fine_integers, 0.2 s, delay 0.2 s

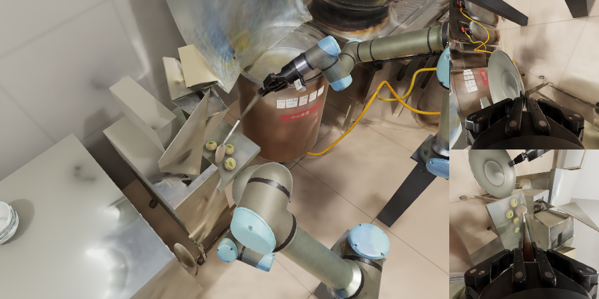R 633 97 982, 52 62 -59, 8 65 75, 25. L 414 414 612, 33 -67 -66, -13 66 -74, 6. Camera 3 750 1899, 48 -31 -82, -68 -73 -12
63299,9745,98224,4095,24197,10749,2452,41423,41374,61166,-3672,26259,-11356,583

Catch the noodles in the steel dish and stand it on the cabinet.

61326,9342,97405,4153,24281,10750,45,41436,41375,61167,-3671,26258,-11356,10
